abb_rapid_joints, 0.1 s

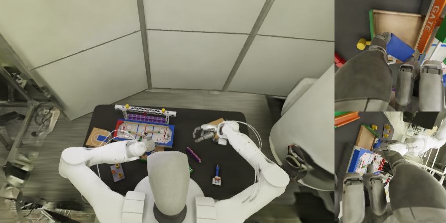R joints 98 -58 -16 88 -43 37 1, 435 -144 219, -48 66 -57, -84 -16 52, 28, tips -49 -72 197, -46 -108 197, -28 -73 99, -8 -77 94, 10 -84 84. L joints 101 -55 -35 115 -125 16 -11, 403 152 83, 25 23 -94, 74 -67 3, 60, tips -57 59 197, -56 131 196, -28 77 99, -7 79 94, 11 85 83. Camera -85 15 1320, 54 2 -84, 7 -100 2
T_ROB_R: MoveAbsJ [98.2,-58.1,-15.7,88.3,-43.5,36.8,1.5], vmax, fine, tool0;
T_ROB_R: g_MoveTo 28.3;
T_ROB_R: Set_thumb [-49.4,-72.0,197.1];
T_ROB_R: Set_index [-46.4,-108.0,197.4];
T_ROB_R: Set_middle [-28.3,-73.2,99.3];
T_ROB_R: Set_ring [-8.3,-77.1,94.1];
T_ROB_R: Set_little [10.2,-84.5,84.1];
T_ROB_L: MoveAbsJ [101.2,-55.3,-34.7,115.4,-124.6,16.2,-10.5], vmax, fine, tool0;
T_ROB_L: g_MoveTo 59.7;
T_ROB_L: Set_thumb [-56.6,59.1,197.0];
T_ROB_L: Set_index [-56.2,131.1,195.9];
T_ROB_L: Set_middle [-28.2,76.7,99.1];
T_ROB_L: Set_ring [-7.4,79.1,93.9];
T_ROB_L: Set_little [11.2,85.4,83.4];

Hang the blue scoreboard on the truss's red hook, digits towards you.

T_ROB_R: MoveAbsJ [92.4,-52.3,-16.0,80.9,-30.6,41.8,6.0], vmax, fine, tool0;
T_ROB_R: g_MoveTo 26.9;
T_ROB_R: Set_index [-46.4,-108.1,197.4];
T_ROB_L: MoveAbsJ [105.0,-65.6,-31.5,111.8,-113.0,9.9,6.3], vmax, fine, tool0;
T_ROB_L: g_MoveTo 16.8;
